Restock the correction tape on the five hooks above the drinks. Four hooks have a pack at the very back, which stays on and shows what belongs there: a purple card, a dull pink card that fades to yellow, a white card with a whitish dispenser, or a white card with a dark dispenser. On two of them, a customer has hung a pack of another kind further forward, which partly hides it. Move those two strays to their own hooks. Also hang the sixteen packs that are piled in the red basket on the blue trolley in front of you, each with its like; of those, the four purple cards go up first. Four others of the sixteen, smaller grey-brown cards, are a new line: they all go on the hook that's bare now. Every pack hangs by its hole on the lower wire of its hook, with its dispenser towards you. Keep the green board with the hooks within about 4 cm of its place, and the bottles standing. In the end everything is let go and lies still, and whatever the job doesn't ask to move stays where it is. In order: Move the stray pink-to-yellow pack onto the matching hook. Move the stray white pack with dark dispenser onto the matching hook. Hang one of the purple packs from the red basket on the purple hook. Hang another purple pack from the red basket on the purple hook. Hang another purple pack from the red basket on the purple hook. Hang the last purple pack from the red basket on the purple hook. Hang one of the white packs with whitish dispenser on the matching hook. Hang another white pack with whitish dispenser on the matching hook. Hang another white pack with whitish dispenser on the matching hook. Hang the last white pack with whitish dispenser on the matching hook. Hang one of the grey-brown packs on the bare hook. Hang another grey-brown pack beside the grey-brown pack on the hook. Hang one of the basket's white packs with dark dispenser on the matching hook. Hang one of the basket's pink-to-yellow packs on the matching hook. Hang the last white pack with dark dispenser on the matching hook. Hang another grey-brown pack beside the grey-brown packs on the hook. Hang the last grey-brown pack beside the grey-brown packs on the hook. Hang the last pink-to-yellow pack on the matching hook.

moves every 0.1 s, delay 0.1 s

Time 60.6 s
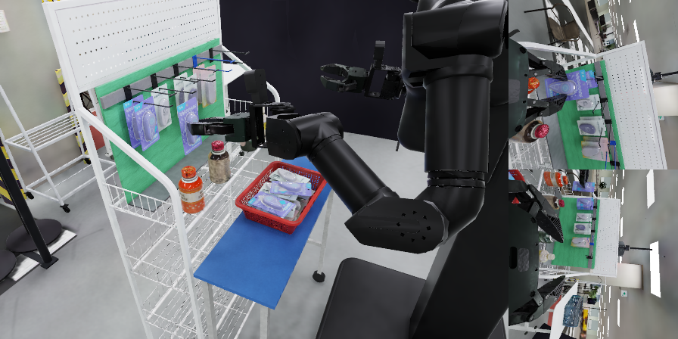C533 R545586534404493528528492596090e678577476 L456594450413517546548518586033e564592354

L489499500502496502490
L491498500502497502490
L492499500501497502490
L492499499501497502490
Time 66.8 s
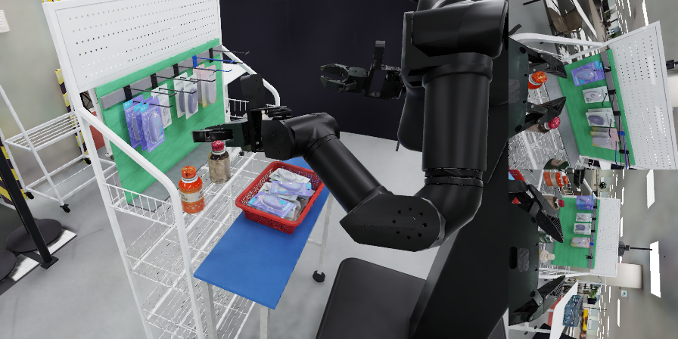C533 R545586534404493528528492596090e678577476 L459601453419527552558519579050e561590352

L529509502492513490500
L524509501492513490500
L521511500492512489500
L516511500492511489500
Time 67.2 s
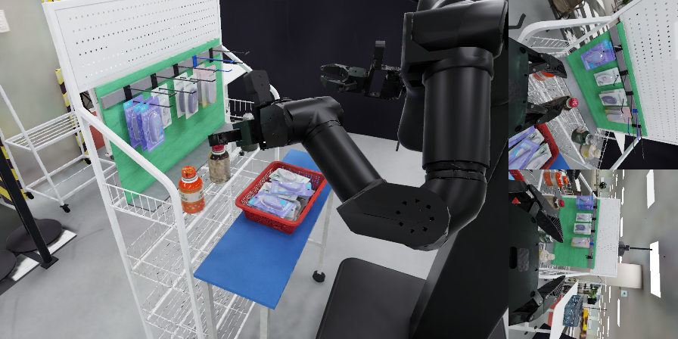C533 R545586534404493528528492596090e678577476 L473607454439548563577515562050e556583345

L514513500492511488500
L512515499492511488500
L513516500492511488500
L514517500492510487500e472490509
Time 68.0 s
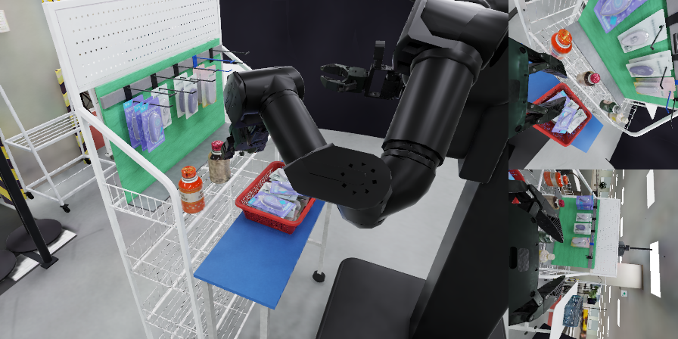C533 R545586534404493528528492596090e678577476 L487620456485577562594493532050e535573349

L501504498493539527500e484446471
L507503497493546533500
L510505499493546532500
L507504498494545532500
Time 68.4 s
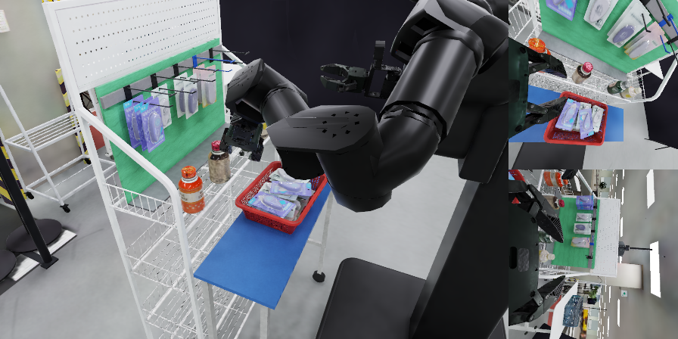C533 R545586534404493528528492596090e678577476 L487621456489578561596524486050e529558343

L505504497494544531500
L501504496494543532500
L499503497494543533500
L498502497494543533500
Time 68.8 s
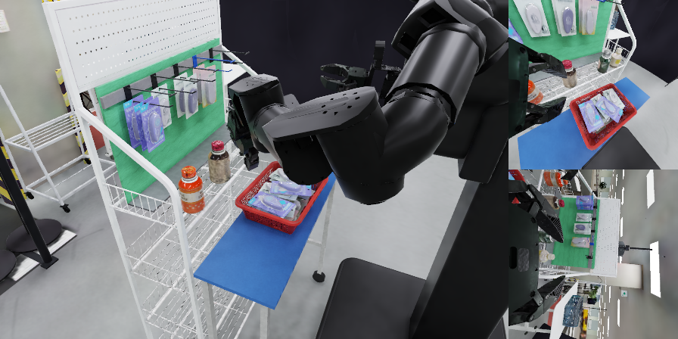C533 R545586534404493528528492596090e678577476 L489622456491579561536560428050e528552340

L498500498495543532500
L508509505492528514500
L519517510489512498500
L517512512493506496500
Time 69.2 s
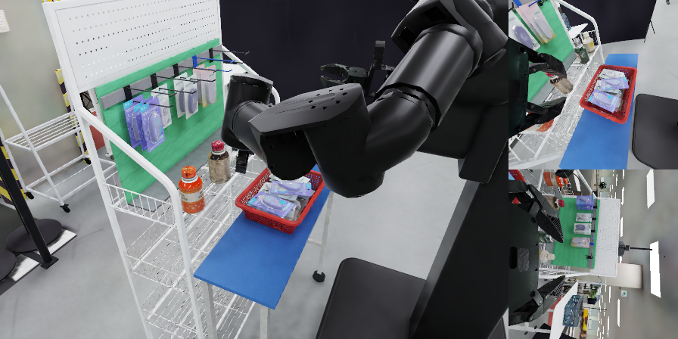C533 R545586534404493528528492596090e678577476 L492625456495583555479553418050e524553345

L515512512492503499500e494518519
L519514516489502501500
L527515522490503501500
L525515521489502503500
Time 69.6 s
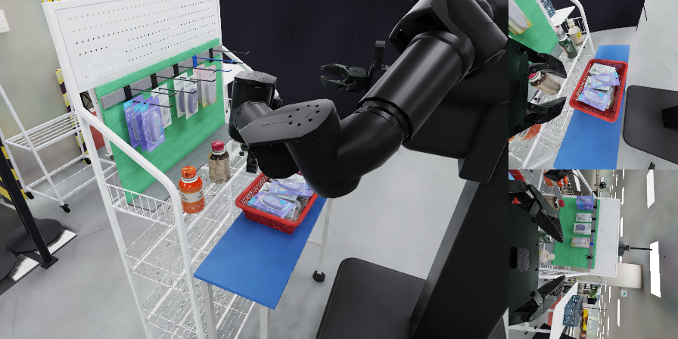C533 R545586534404493528528492596090e678577476 L499631462499590543476541412050e521562355

L525514522488501504500
L526513523489502503500
L525514522489502503500
L523515521489501504500
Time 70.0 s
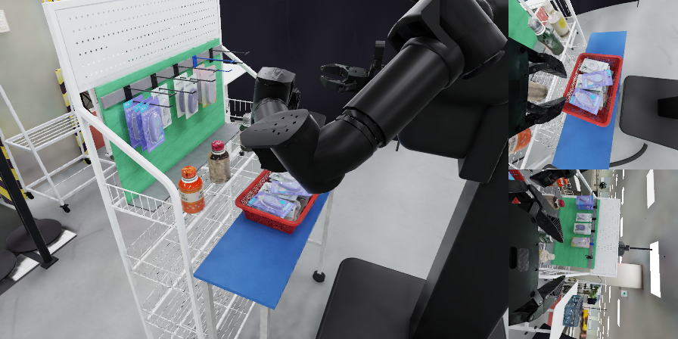C533 R545586534404493528528492596090e678577476 L509637470495596526472524407050e518570369

L523514520490501504500
L514509513494500502500
L510507510495500501500
L508507509494500502500
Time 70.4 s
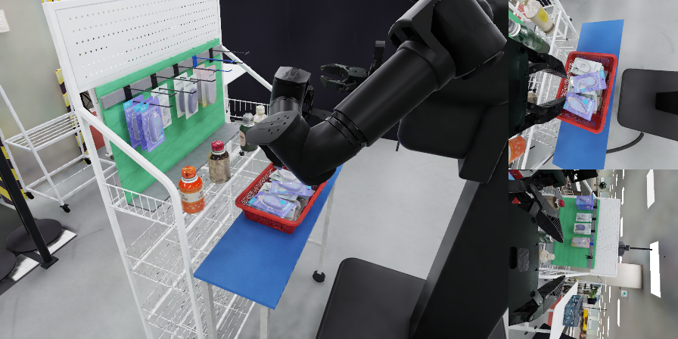C533 R545586534404493528528492596090e678577476 L517642477492598515470512405050e519576382

L512507510494501502500
L508506507495500502500
L506505506497500501500
L505504505498500501500e494494511
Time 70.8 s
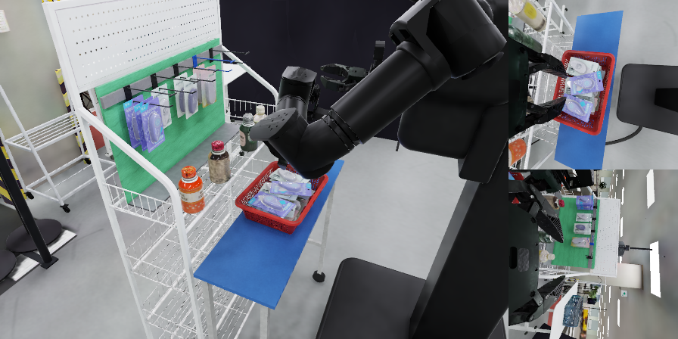C533 R545586534404493528528492596090e678577476 L521645480489599507469503405050e519578391

L504503504497500501500e493492511
L503502505497500501500
L504503504498500501500
L504503503498500501500
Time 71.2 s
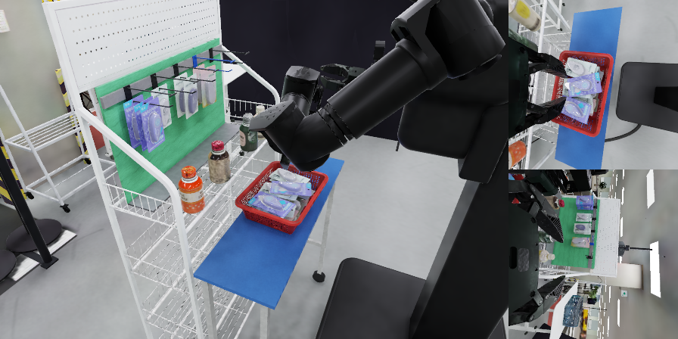C533 R545586534404493528528492596090e678577476 L523646482487599503469499405050e518577396

L502502502e496494506
Le495494503
L498499500
hold
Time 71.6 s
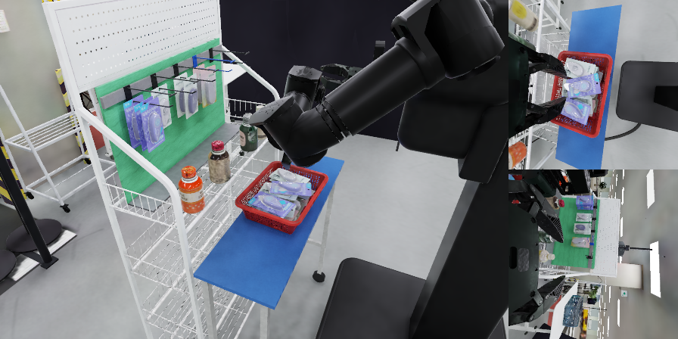C533 R545586534404493528528492596090e678577476 L524647483487599502468497405050e517576398

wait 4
L507513500497499495500
L514527499495499490500
L512526499495500492500
L507526498496500495500
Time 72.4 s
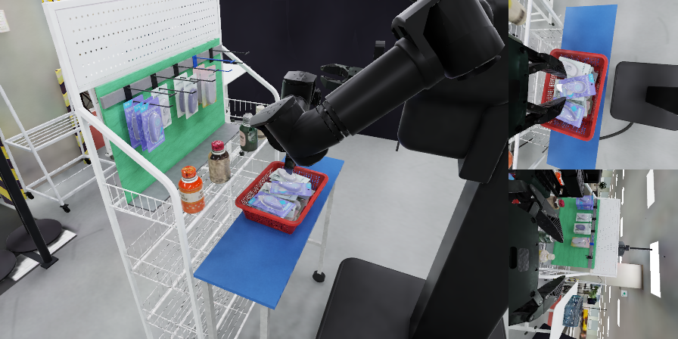C533 R545586534404493528528492596090e678577476 L527653483495600498469496405050e519577400

L507528499498500496500e502500510
L504527497498500497500e501500507
L499519497
L499515499
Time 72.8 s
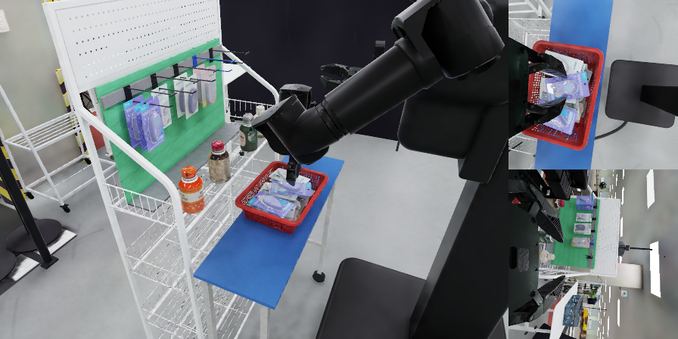C533 R545586534404493528528492596090e678577476 L529663482500600495469495405050e520578403

L500514499
L501509500500500500468
L501503500500500500468
L501501500500500500475
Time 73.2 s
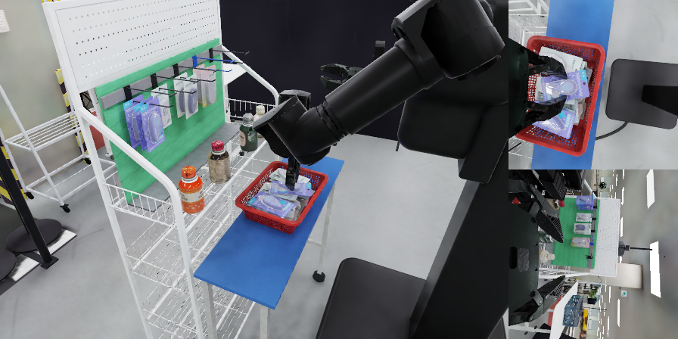C533 R545586534404493528528492596090e678577476 L529667482500600495469495405038e520578404

L501500500500500500486
L501500500500500500486
L501500500500500500486
L500488501501500502490
L500475501501500503490
L500458503504500508490
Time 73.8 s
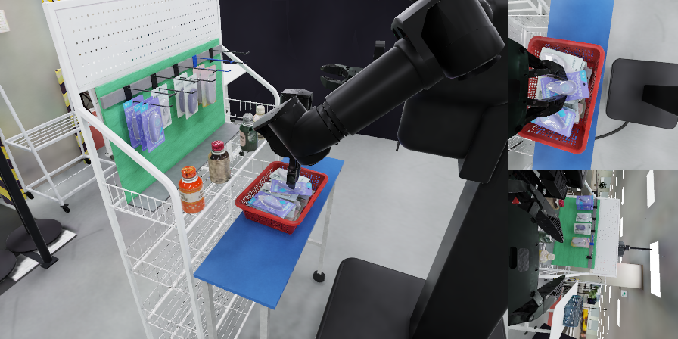C533 R545586534404493528528492596090e678577476 L529664481498600495469494405033e520578403

L498447504507500513490
L503465504506501508490
L504488503503501502490e495494499
Le496495501
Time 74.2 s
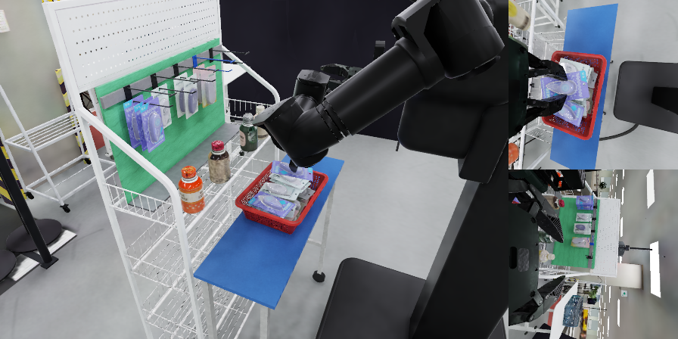C533 R545586534404493528528492596090e678577476 L529650483486599501470497405033e518576399

hold
hold
hold
L488487493508500497490
L477475486515499495490
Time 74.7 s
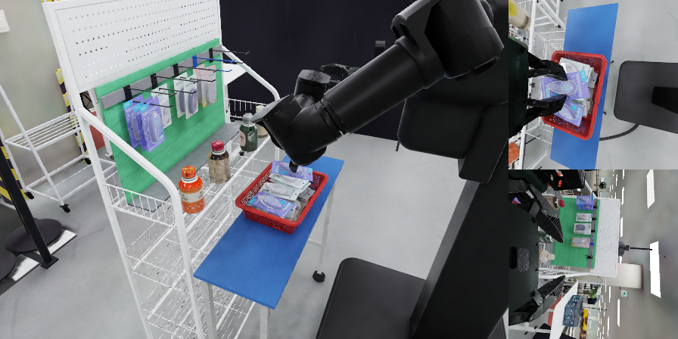C533 R545586534404493528528492596090e678577476 L529649482487599503470499405033e517574396

L467469481518498495490
L473468484519499494490
L471468482519498494490
L472468482519498494490
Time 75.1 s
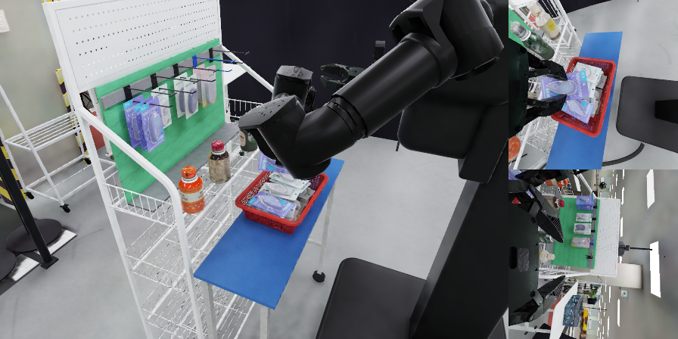C533 R545586534404493528528492596090e678577476 L517638475495596528473526407033e515566372

L470468480518497497490
L469468479518496499490
L471468480517495503490
L469469479515492507490
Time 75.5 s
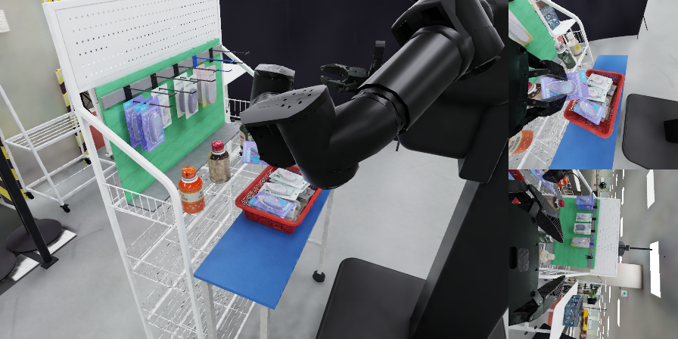C533 R545586534404493528528492596090e678577476 L505624467497585553478551417033e520555351

L484482489510476491490
L497496496507461473490
L505502500506457466490
L503501499505457466490
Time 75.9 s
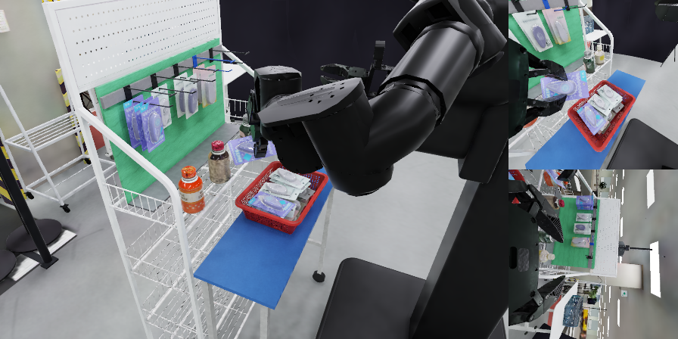C533 R545586534404493528528492596090e678577476 L498618463488578561524562426033e526551342

L503499501506458467490
L503499502507458467490e504525510
L501498501506457467490e506536515
L500498501506456467490
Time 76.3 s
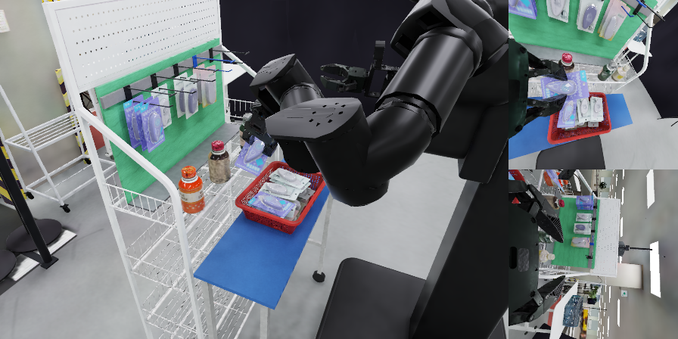C533 R545586534404493528528492596090e678577476 L499619463489579561587537468033e527559346

L497496501507456468490
L495497500507456467490
L484488492509469485490
L473478486511481504490e526506481
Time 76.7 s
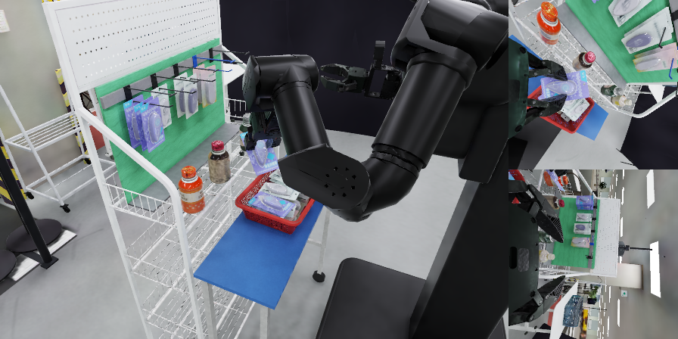C533 R545586534404493528528492596090e678577476 L499618463487578562596496526033e535580358

L475476483510487512490e524487458
L478478482508489513490
L481478485509490513490
L480478485509489513490
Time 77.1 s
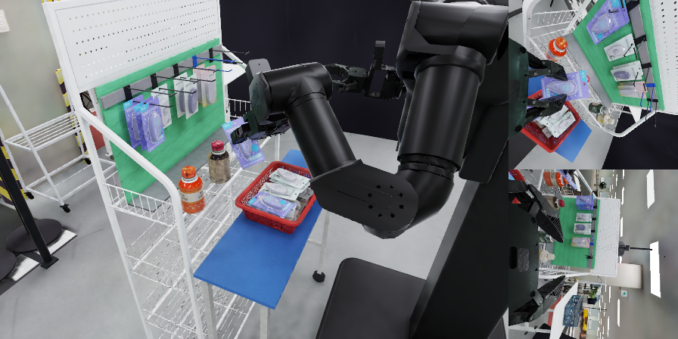C533 R545586534404493528528492596090e678577476 L488607457463564567589505545033e546581348

L479480485509489513490
L478481487509489513490
L477486490508488511490
L474488492508487511490
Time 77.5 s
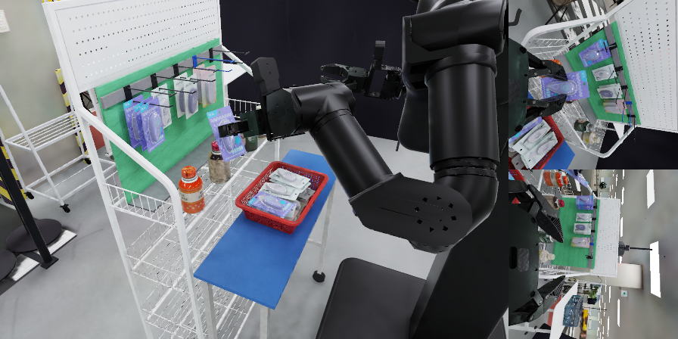C533 R545586534404493528528492596090e678577476 L478598451440545566578515560033e559581342

L471491496508486511490
L470496498508486509490
L472498501507488508490
L474499501506489507490
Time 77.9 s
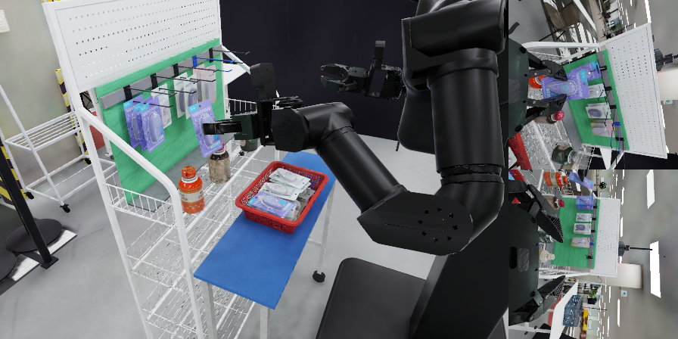C533 R545586534404493528528492596090e678577476 L465594449422527556561519577033e565586346

L479500502505491505490
L489501502503495503490
L491500501502496503490
L489499501502496503490
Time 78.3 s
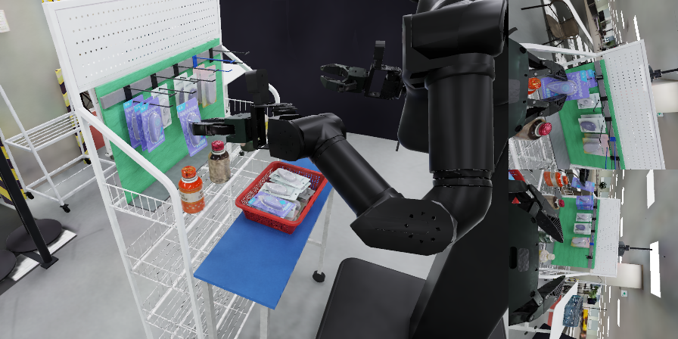C533 R545586534404493528528492596090e678577476 L458593449414518548551519584033e565591352

L489500501502496502490
L491499501502496502490
L493499501502497502490
L493500501502497502490
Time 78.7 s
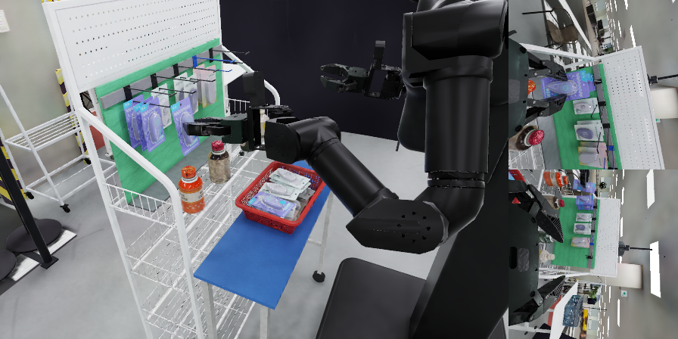C533 R545586534404493528528492596090e678577476 L454593449411514544546518587033e565593355

L492500500502497502490
L493500501502497502490
L495500501
L499501502
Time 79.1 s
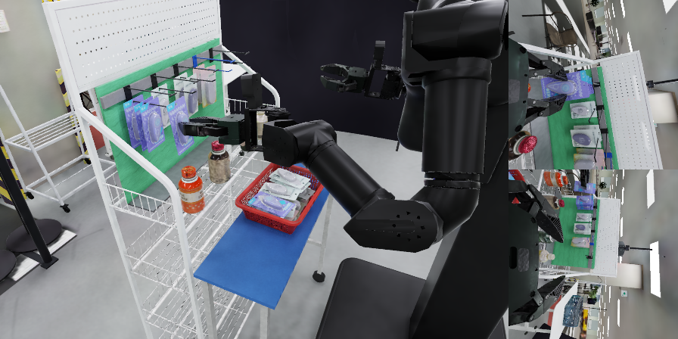C533 R545586534404493528528492596090e678577476 L451592449409510540541518589033e564594358

hold
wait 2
L498500502
L496501502
L495502502
